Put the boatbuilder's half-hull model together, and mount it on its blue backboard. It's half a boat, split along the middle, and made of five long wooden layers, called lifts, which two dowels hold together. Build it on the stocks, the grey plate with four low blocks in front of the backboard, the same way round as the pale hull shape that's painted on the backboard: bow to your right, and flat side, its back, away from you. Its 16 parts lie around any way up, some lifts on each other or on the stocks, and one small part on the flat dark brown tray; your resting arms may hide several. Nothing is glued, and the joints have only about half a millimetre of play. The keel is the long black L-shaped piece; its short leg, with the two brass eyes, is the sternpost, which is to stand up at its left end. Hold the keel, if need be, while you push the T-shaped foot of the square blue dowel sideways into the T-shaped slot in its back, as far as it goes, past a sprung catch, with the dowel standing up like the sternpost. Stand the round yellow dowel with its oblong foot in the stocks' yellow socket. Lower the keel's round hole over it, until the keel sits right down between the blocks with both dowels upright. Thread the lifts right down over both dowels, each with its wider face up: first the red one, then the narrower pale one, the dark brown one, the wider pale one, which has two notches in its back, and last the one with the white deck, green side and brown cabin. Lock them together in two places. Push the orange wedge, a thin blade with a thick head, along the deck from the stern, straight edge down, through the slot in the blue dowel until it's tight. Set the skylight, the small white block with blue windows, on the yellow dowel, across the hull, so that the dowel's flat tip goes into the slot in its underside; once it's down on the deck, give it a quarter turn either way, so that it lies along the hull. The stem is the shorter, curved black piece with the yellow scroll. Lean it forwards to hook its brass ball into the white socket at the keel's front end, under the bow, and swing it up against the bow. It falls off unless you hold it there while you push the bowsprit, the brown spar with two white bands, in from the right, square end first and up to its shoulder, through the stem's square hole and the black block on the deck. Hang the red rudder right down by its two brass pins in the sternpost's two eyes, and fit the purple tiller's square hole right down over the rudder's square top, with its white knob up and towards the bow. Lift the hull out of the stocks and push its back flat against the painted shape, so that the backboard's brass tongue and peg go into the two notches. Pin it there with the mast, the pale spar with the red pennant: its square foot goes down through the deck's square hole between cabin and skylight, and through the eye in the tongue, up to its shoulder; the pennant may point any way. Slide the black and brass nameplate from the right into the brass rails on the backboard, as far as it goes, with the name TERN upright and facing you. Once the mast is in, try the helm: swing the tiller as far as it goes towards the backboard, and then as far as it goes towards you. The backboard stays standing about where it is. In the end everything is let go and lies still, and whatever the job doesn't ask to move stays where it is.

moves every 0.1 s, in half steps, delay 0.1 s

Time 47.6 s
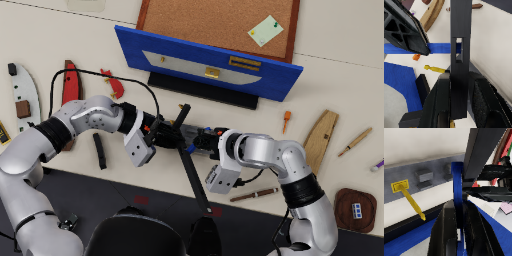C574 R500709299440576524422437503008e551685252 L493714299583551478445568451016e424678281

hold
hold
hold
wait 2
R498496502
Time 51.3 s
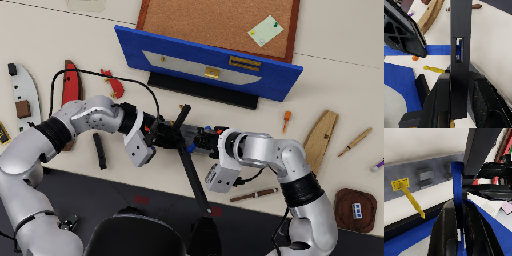C574 R500709300441577524421439504008e551684253 L493714299583551477445568451016e424678281

R493494497
R493494497
R491492498
R489490498
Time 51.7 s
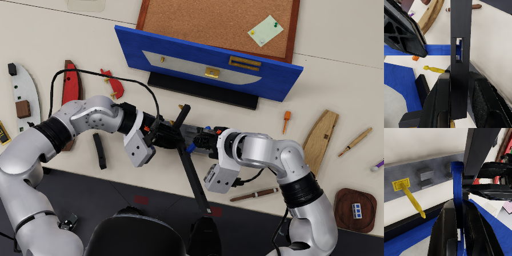C574 R500709300442578525421439505008e551684253 L493714299583551477445568452016e424678281

R485488497
R483488497
R481486498501496506493
R479484498501496506493
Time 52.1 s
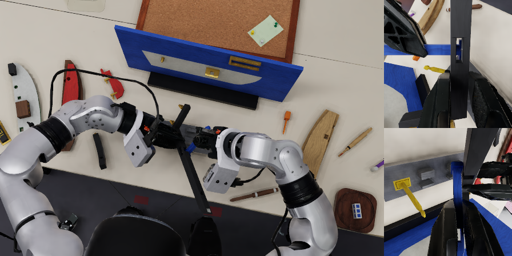C574 R500709300444579525420441506008e551684253 L493714299583551478445568452016e424678281

R479484498499496506493
R477482497500496508493
R475480497500496510493
R500500500500500500493
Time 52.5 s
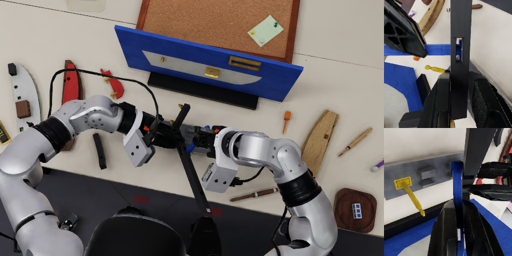C574 R500708300445580524419442507007e551683254 L493713299583551478446569452016e424678281

hold
R496498499
R496498499
R494498499
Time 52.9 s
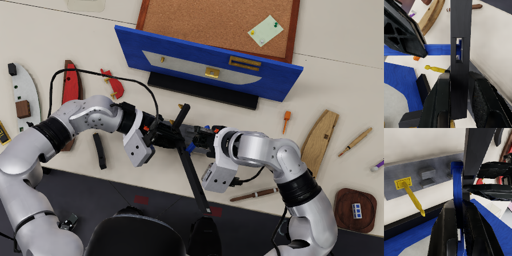C574 R500708300446580524418443507007e551683254 L493713299583551478445569452016e424678281

R498500500
R502504500
R504504499502496508493
R503504497505494513493
R502500498504494511493
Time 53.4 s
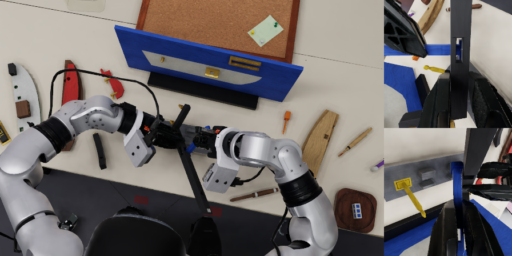C574 R500709300443579524420440506007e551684253 L493714299583551478445568451016e424678281

R500498498503496505493
R498498500
R496496501
R498496500
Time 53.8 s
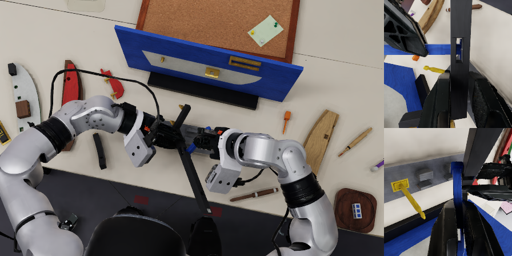C574 R500709299440577524422438503007e551684253 L493714299583551477445568452016e424678281

R496496499
R496498499
R496498499
R496498499
R496498499
R498498498
hold
R496496499
R494496499498500502493
R494496499
R491494498
R491492498
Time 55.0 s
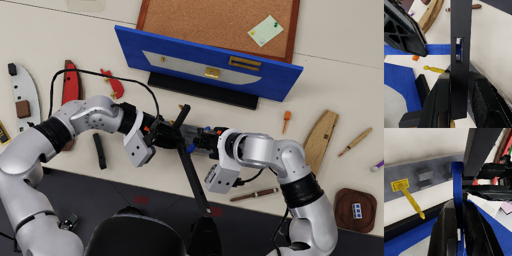C574 R500709299441577524421438504007e551684253 L493714299583551477445568452016e424678281

R489492498
R487490499
R485488499
R485486499
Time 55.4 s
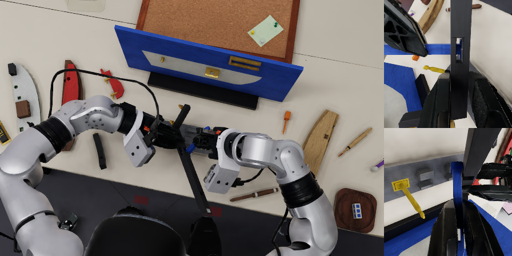C574 R500709299442578524421439504007e551684253 L493714299583551478445568452016e424678281

R483484497
R481482498499498506493
R479482498500498508493
R477480499500498508493
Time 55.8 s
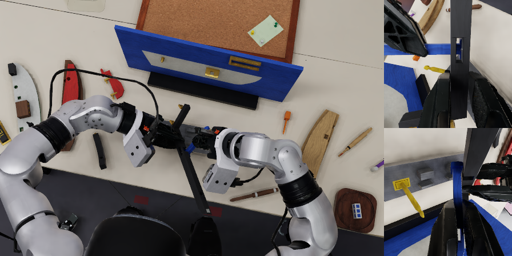C574 R500709299444579524419441505007e551684253 L492713299583551478445568452016e424678281

R475480499500498510493
R477480499502498510493
R500500500500500500493
L503502497
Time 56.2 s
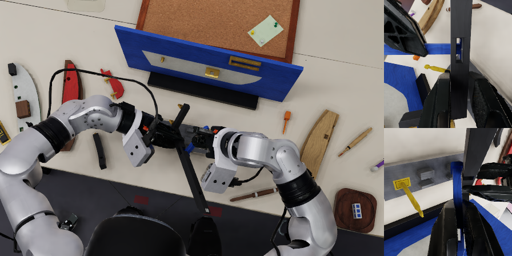C574 R500708299445580525419442506007e551684254 L492713299583551478445568452016e424678280

L503502497
L503502497
L503502497
R498500500 L503502497
R502502500 L503502497
R504504501 L503502497
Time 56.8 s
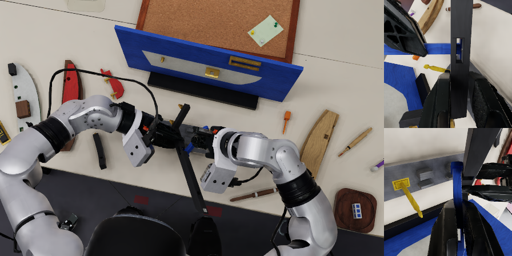C574 R499708299445580525419442506007e551684254 L492713299583551478445568452016e424678280

R506504501 L503502497
R506504499499502504493 L503502497
R506504499499504506493 L503502497
R504502499499504504493
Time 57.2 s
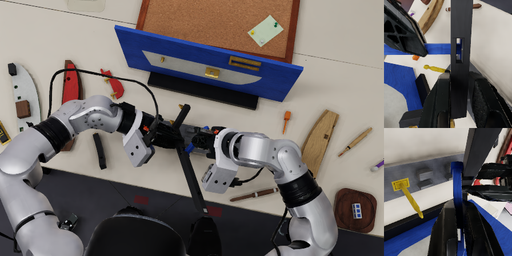C574 R500709299443579524420440506007e551684253 L492714299583551478445568452016e424678281

R500500500
R500498500
R498498500
hold
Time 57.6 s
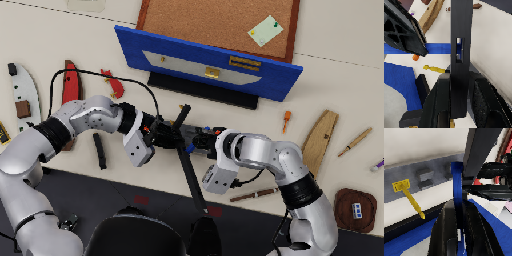C574 R500709299443578525421440507007e551684253 L493714299583551478445568452016e424678281

hold
hold
hold
R496498499
R496498499498498502493
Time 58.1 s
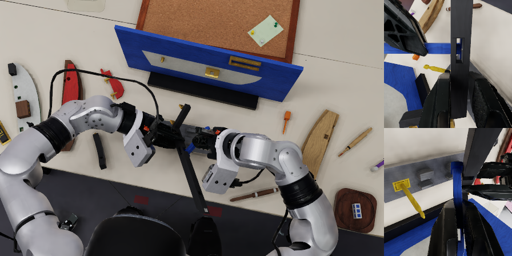C574 R500709299443578525420440507007e551684253 L493714299583551478445568451016e424678281

R494496499
R494494499
R494494499
R492494500
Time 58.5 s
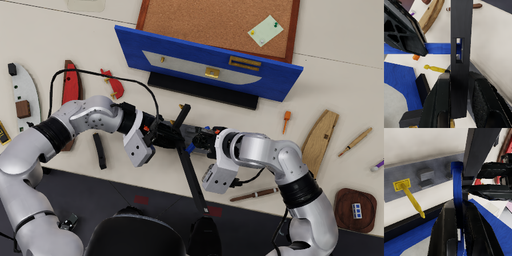C574 R500709299444579525420441507007e551684253 L493714299583551478445568452016e424678281

R490492500
R488490501
R486488501
R482486500501498506493
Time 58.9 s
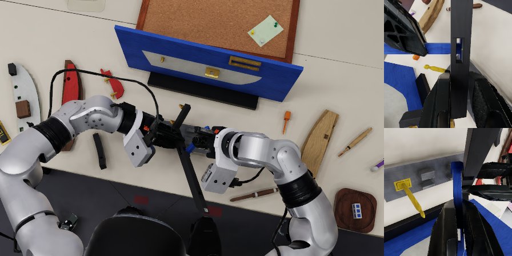C574 R500709299445580524419442508007e551684254 L493714299583551478445568451016e424678281

R480484500502498508493
R478482501502498508493
R500500500500500500493
hold
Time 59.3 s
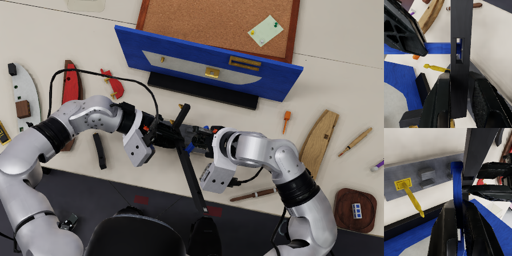C574 R500708300447581524418443508007e551683254 L492714299583551478445568451016e424678280

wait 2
R496498501
R498500500
R502502500
R504504499
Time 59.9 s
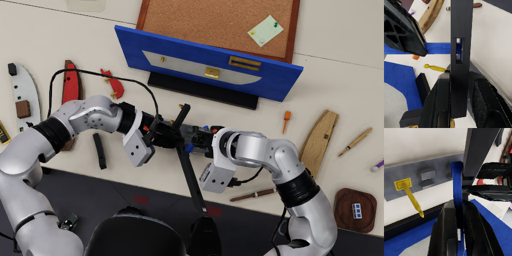C574 R500708299446581524418443508007e551683254 L492714299583551478445568451016e424678280

R506506499
R507502503501500504493
R509500504501500506493
R507498505
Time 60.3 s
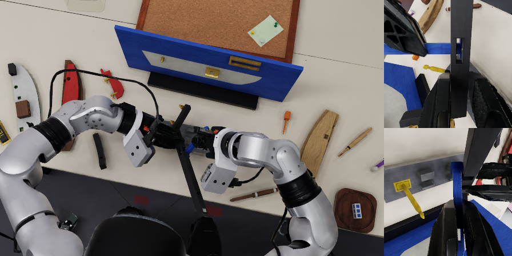C574 R500709299444580524419441507007e551683254 L493714299583551478445568451016e424678281

R505498503
R503498503
R501496504
R501496504
R501498504
R500498502
R500498502
R500498502
R500498502
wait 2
R502500502
R506502501
R508504500
R508506500
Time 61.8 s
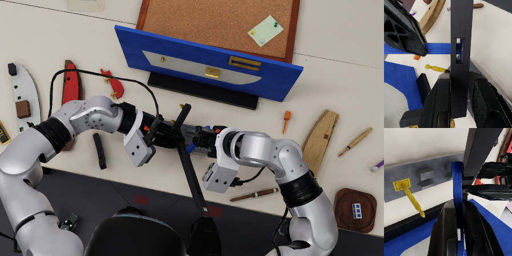C574 R500708300443579524420440507007e551684253 L493713299584550478446569451016e424678281

R509502502
R509500502500498500493
R507500503
R505498503
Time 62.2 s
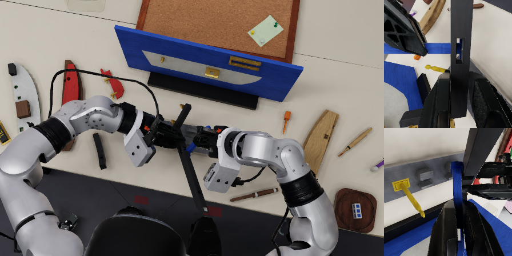C574 R500708300442578524421439507007e551684253 L493714299584550478446569451016e424678281

R502498502
hold
R506506501
R513510501498504492493
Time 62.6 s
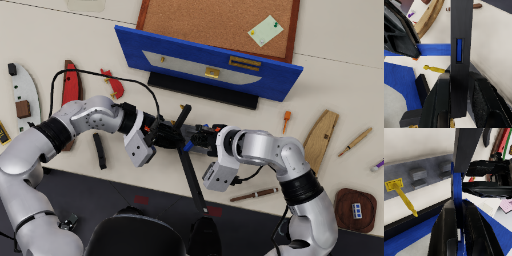C574 R499707300439576523423436505007e551683254 L493714299583551478445568451016e424678281

R513510501498504492493
R515510501498504492493
R516512501498504492493
R515512501500502492493
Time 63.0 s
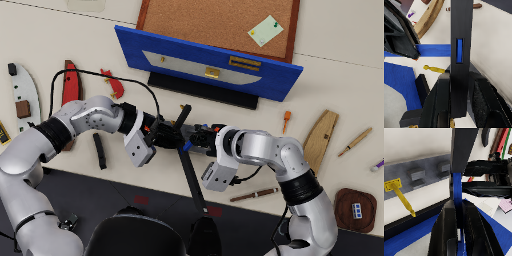C574 R498706300439576523423436505007e551683254 L493714299583551478445568451016e424678281

R515510501498502492493
R512510499499502494493
R510508500
R506506501
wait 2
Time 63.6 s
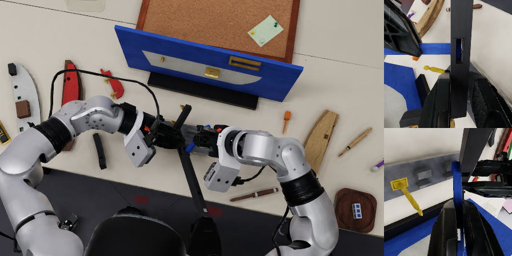C574 R500707300441577523421439506008e551683254 L493714299583551478445568451016e424678281

hold
R496498501500500498493
R494496499
R492496500
R490494500
R487490499
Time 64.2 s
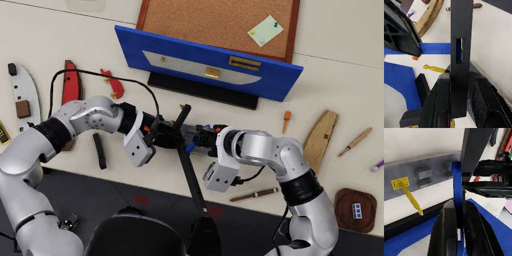C574 R500708300443578524420440506008e551683254 L493714299583551478445568451016e424678281

R485488499
R484488499
R482486500
R480484500
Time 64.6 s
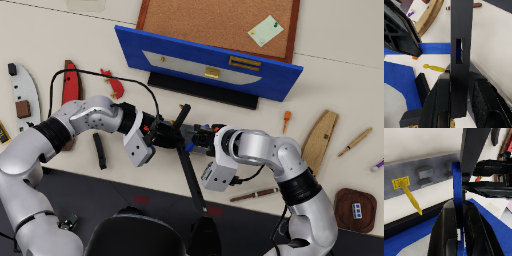C574 R500707300444580524419441507008e551683255 L492714299583551478445568451016e424678281

R479484498
R483486497
R483486497501498506493
R484486499502498508493
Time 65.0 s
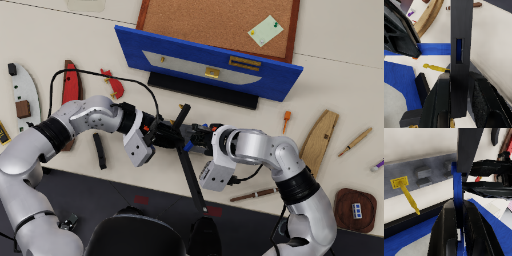C574 R499707300445580524419442508008e550683255 L492714299583551478445568451016e424678280

R484486499502498508493
R485486499502498508493
R485488499501498506493
R487490499501498506493
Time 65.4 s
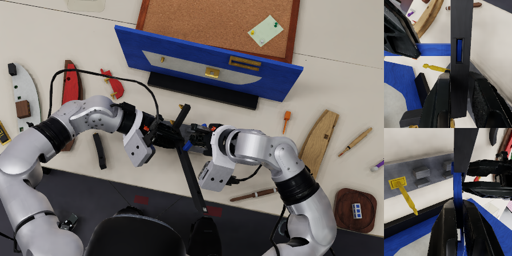C574 R498706300445580524419441508008e550683255 L492714299583551478445568451016e424678280

R494494499
R494494499
R494494499501498504514
R494496499501498504514
R496498499500498500510
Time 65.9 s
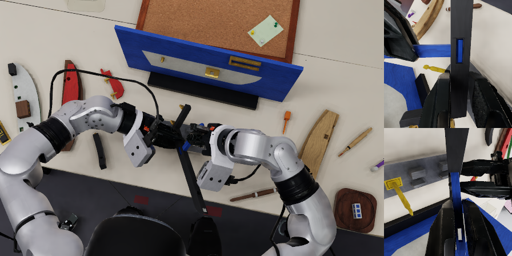C574 R497705300443578524421439507015e550683255 L493714299583551478445568451016e424678281

R504504499
R504504499
R504504499
R504504499
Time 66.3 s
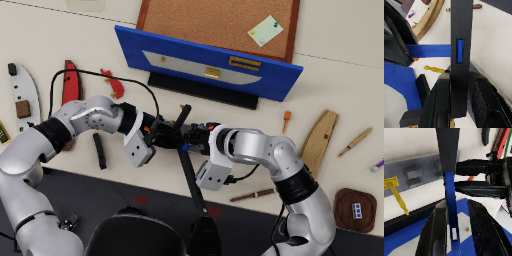C574 R497705300442578524421439506020e550682256 L493714299583551478445568451016e424678281

R502504500
R502504500
R507496496
R511490496
R519476492
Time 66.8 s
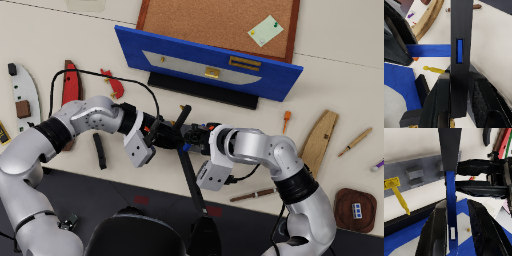C574 R497705300443578524420440507020e550682255 L493714299583551477445568452016e424678281

R524466489
R526462486
R524466487
R514478491
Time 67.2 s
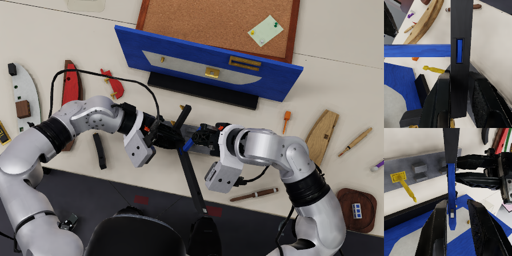C574 R501699298443579524420440507020e553679254 L493714299583551477445568451016e424678281

R505490495
hold
hold
hold
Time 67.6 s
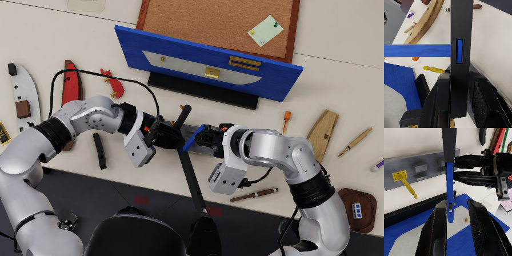C574 R502697297443578523420440506020e554677253 L493714299583551478445568451016e423678280

hold
R508494498493510506500 L501500504507494496490
R511488494486518509500 L502502508515488495490
R514480491477526515500 L504504509527480492490
R514476489471532518500 L506502511533476491490
R513478485461542527500e522476469 L509502514545468488490
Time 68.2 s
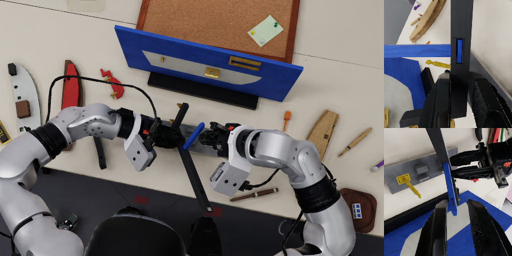C574 R504695297441577523425437520020e555676251 L493715300586549490452574453016e420679278

R510482481451550531500e523474462 L512500516554462484490
R501494485446554536500 L513496514560458483490
R494504491445556538500 L511492514562456483490
R499510496447560538500 L505484513562454483490
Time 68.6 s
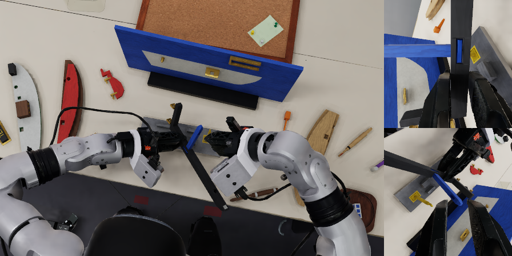C574 R506692294434572521448436556020e559672245 L494717302588541524468588466016e415682272

R506510501450562535500 L502482510562452483490
R508506500452564533500 L499478504562452483490e521582455
R510504500451564531500 L495474503562450485490e536588449
R504512499450564533500 L490470500557454488490
